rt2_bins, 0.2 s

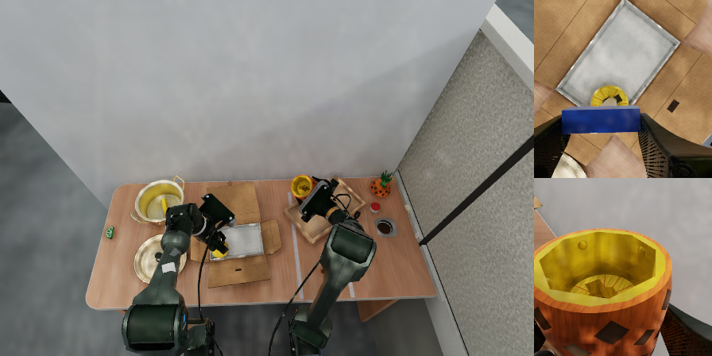R 435 -191 104, 83 45 -34, 56 -62 55, 82. L 256 109 137, 18 -19 -96, -72 -70 0, 56. Camera -122 -37 1001, 56 -2 -83, -3 -100 0

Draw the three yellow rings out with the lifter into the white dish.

0 128 128 128 128 128 128 102 127 128 124 128 128 128 152
